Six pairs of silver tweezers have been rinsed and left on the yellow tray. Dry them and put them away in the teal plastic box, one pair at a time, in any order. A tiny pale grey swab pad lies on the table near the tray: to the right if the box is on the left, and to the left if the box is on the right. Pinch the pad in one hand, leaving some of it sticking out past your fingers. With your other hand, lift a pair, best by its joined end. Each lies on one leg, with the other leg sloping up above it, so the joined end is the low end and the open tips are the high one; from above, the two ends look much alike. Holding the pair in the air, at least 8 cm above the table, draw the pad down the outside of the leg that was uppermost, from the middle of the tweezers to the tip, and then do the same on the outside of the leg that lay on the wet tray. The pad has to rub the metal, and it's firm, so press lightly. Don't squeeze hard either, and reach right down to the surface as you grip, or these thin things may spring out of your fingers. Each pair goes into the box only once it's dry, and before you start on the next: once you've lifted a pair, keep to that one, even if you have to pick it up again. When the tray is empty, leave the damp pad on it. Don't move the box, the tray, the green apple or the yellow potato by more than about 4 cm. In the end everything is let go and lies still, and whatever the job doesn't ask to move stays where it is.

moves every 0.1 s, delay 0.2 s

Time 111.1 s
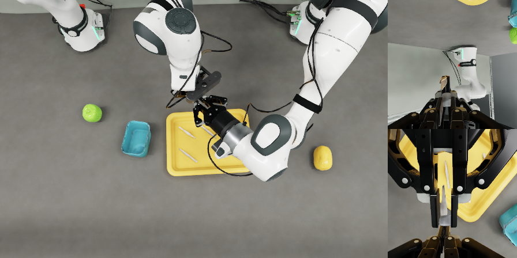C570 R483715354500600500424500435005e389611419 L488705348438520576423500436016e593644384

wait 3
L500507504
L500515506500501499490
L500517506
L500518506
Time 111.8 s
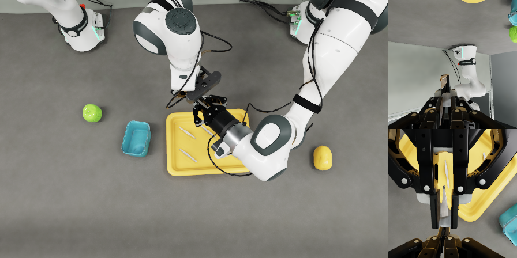C570 R483715354500600500424500435005e389611419 L488704348437519576423500436016e593644384

L500516505
L500512503
L502509500
L503507498
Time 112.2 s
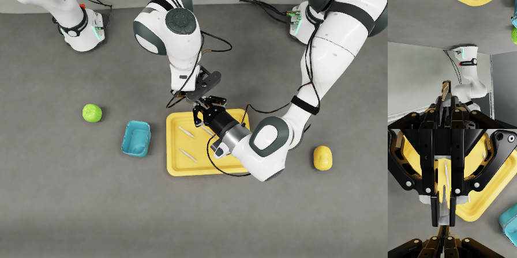C570 R483715354500600500424500435005e389611419 L488707349438517576423501437016e593645383

L506506495498499499490
L509505491498498499490
L512504488498497499490
L513503486499497499490
L513503487499497499490
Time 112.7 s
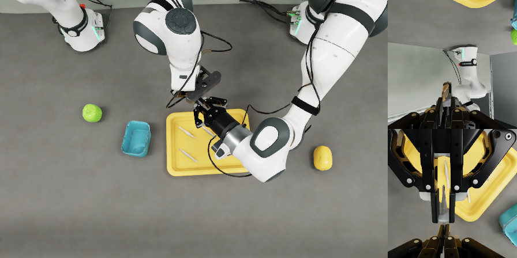C570 R483715354500600500424500435005e389611419 L488708348437517576423501436016e593646383

L512503488499497498490
L511504490499498498490
L510504492499498498490
L508505495
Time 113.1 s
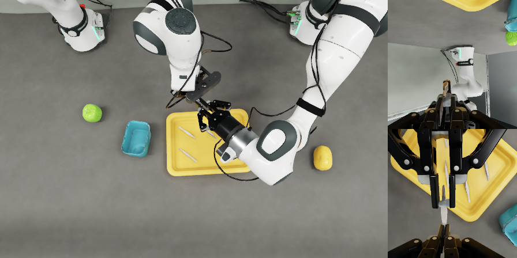C570 R483715354500600500424500435005e389611419 L491707344435517574425500434016e595646382

L506505497
L505505499
L505505499
L504505499
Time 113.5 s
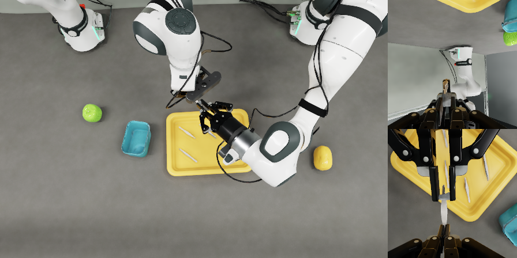C570 R483715354500600500424500435005e389611419 L492707343434517573426500433016e596646382

L504505499
L504505500
L503505500
L503505501
L502504502
L500502503
L499501504
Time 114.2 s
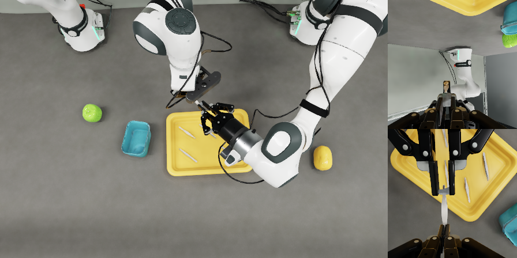C570 R482715354500600500424500435004e389611419 L493708342434518573426501433016e596646382

L498501504
L498501504
R501500498 L498501503
R501500498 L498501502
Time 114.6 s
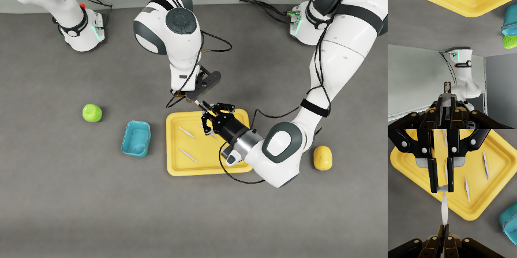C570 R482715354499600500424500435004e389611419 L494708342434518573426501433016e596645382

R501500498 L498501501
R502500498
R502500499
R502500499
